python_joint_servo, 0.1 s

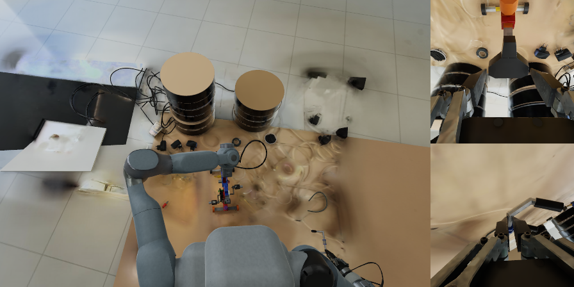R joints -116 43 23 50 -100 -25 55, 28 -541 74, 72 25 -64, 6 91 42, 9. L joints -25 -73 84 -91 31 -1 64, 531 -10 301, 41 1 -91, -1 100 0, 64. Camera 66 52 1517, 40 -2 -92, -5 -100 0
right.servo_j([-2.024, 0.744, 0.405, 0.877, -1.739, -0.436, 0.964])
right.gripper.move(0.009)
left.servo_j([-0.442, -1.277, 1.460, -1.596, 0.535, -0.020, 1.114])
left.gripper.move(0.064)

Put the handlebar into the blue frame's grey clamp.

right.gripper.move(0.000)
left.gripper.move(0.067)
